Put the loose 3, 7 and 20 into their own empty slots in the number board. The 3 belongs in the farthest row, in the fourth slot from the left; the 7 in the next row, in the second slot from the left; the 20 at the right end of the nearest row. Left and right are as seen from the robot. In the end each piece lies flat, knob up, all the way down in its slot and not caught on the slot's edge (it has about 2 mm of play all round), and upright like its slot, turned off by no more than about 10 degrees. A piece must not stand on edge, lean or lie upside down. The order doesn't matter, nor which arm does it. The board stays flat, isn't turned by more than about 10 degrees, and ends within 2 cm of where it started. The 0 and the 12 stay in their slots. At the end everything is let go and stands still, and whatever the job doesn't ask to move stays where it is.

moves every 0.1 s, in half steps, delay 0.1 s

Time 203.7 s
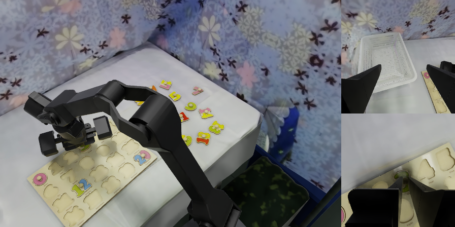C548 R432674371491593536594496535007 L381607312453562563580500560086

R500508500
R500506500
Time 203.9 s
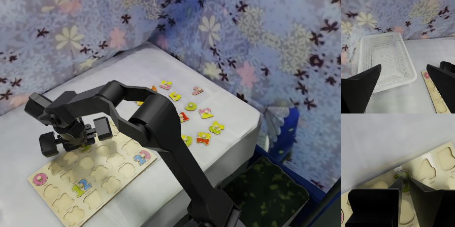C548 R432675371491593536594496535007 L381607312453562563580500560086

R500506500
hold
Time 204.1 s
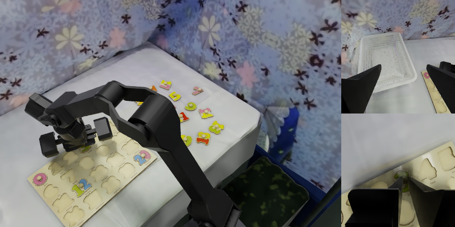C548 R432675371491593536594496535007 L381607312453562563580500560086

hold
hold
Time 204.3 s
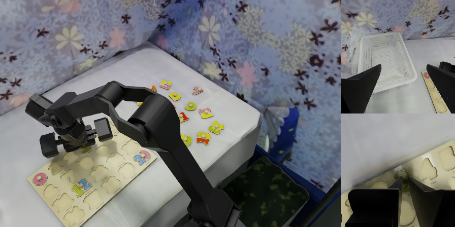C548 R432675371491593536594496535007 L381607312453562563580500560086

hold
R500500500499502502520
R500500500500502500520
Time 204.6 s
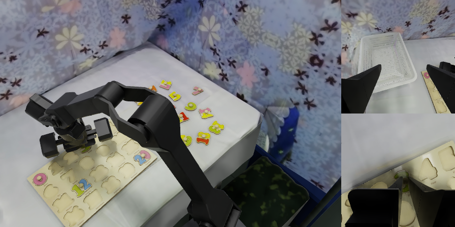C548 R432676371491593536594496535008 L381607312453562563580500560086

R500500500500500500517
hold
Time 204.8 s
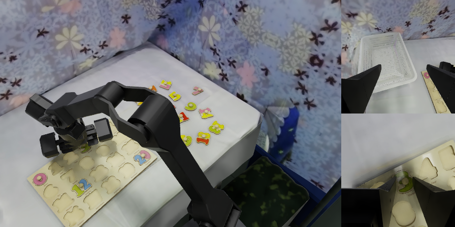C548 R432676371491593536594496534028 L381607312453562563580500560086

hold
hold
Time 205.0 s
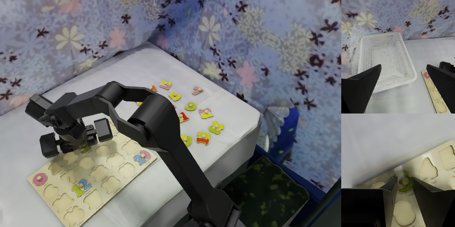C548 R432676370491593536594496534025 L381607312453562563580500560086

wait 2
R500492500
R500486500
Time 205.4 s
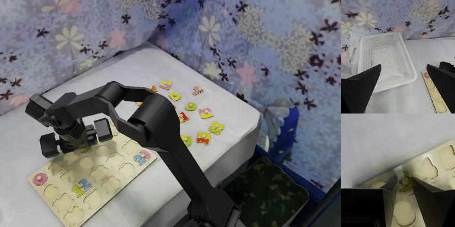C548 R432676370491593536594496534025 L381607312453562563580500560086

R499476502
R499472502
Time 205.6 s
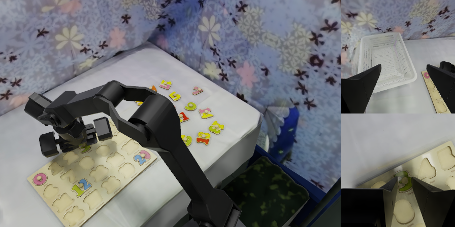C548 R432674370491593536594496534025 L381607312453562563580500560086

R498474499
R500478500
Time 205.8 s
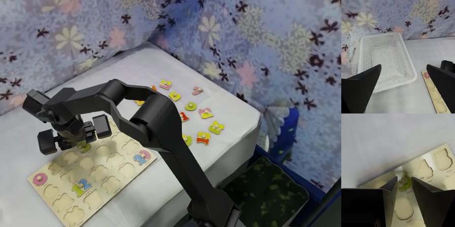C548 R432671371491593536594496534025 L381607312453562563580500560086

R499478502
R499486502
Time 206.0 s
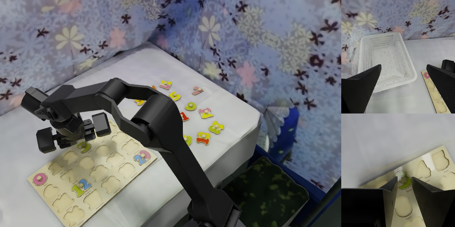C548 R432669371491593536594496534025 L381607312453562563580500560086

R500496500
hold
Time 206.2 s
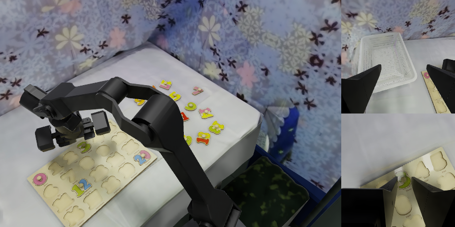C548 R432668371491593536594496534025 L381607312453562563580500560086

hold
R505498512500502500500
R522498538500512500500
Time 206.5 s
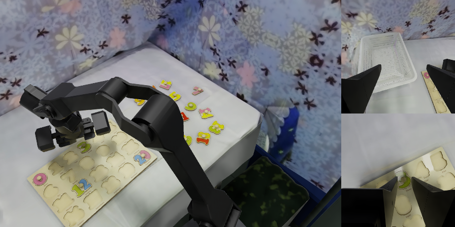C548 R432668371491593536594496534025 L381607312453562563580500560086

R546500574498524499500
R574502604498534499500
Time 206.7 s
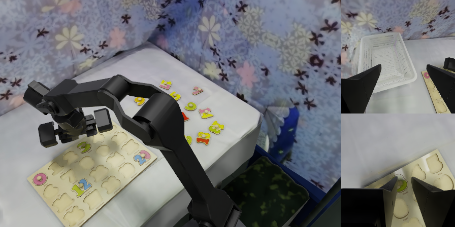C548 R435668375493593536595496530025 L381607312453562563580500560086

R600504626497542501500
R628502637497548501500
